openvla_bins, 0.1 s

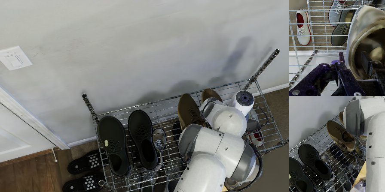R 423 116 1505, 10 31 94, -97 24 3, 35. Camera 1256, 0 -36 -93

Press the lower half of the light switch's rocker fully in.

118 121 109 128 128 128 100
